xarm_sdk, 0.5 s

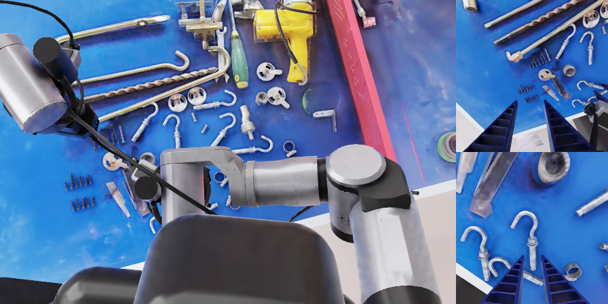R 210 70 20, 4 10 -99, 92 -40 0, 27. L 300 275 170, 0 0 -100, -9 -100 0, 40. Camera 134 -13 1162, 15 1 -99, 8 -100 0
right.set_servo_cartesian([210.0, 69.8, 20.2, -179.8, -5.9, 66.5])
right.set_gripper_position(220)
left.set_servo_cartesian([300.0, 275.1, 170.4, 180.0, -0.1, -5.1])
left.set_gripper_position(332)

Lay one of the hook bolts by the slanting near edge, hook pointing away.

right.set_servo_cartesian([210.1, 69.6, 15.9, -179.8, -5.9, 66.9])
right.set_gripper_position(0)
left.set_servo_cartesian([300.0, 275.0, 170.3, 180.0, -0.1, -5.0])
left.set_gripper_position(329)
